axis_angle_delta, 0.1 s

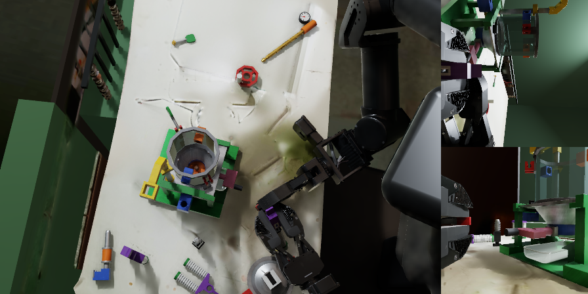R 259 -4 66, 70 72 -1, 1 -2 -100, 11. L 242 11 80, 70 -72 1, -72 -70 1, 20. Camera 304 198 1105, 8 -29 -96, -97 -26 0

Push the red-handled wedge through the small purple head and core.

right position: -0.5 -0.2 -0.3; rotation: -0.23 0.78 -0.58 1.4; gripper: 0.0
left position: 0.6 0.4 0.1; rotation: -0.04 -0.14 0.99 1.0; gripper: 0.6
